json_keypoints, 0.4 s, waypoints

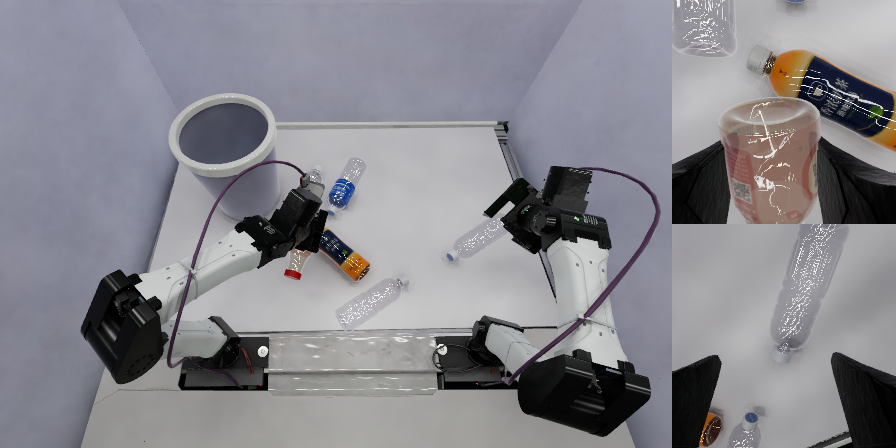R 257 -354 189, 61 -15 -78, -59 -74 -31, 86. L 266 116 122, 63 -20 -75, -32 -95 -2, 54. Camera -113 42 851, 49 0 -87, -1 -100 0
{"right": {"points": [184.5, -335.6, 282.3, 288.7, -314.8, 205.3, 225.7, -393.5, 171.9]}, "left": {"points": [190.7, 139.9, 212.6, 254.5, 81.1, 121.8, 278.0, 151.0, 123.0]}}

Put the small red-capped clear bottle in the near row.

{"right": {"points": [184.6, -335.6, 282.3, 288.9, -314.9, 205.4, 225.8, -393.5, 172.0]}, "left": {"points": [152.2, 208.0, 161.0, 228.0, 190.4, 68.2, 228.2, 224.3, 68.1]}}
